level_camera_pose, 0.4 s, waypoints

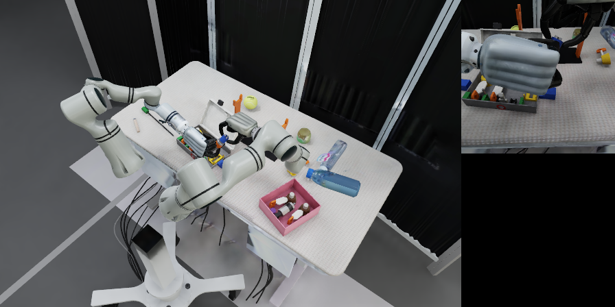R -17 963 871, -67 72 -17, -63 -42 65, 22, tips -15 98 108, -32 118 133, -29 87 77, -41 86 60, -60 81 54. L -47 1004 870, 66 67 34, 30 18 -94, 29, tips 17 94 112, 42 118 138, 36 84 80, 49 85 63, 64 81 53. Camera 1150, 0 77 64, 100 0 0
R496741468433572483437458565022t500500500i500500500m500500500r500500500l500500500 L488751468566567534530518406029t500500500i500500500m500500500r500500500l500500500

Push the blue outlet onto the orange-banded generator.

R494743468433572483437457565000 L488751468566567534530518406000
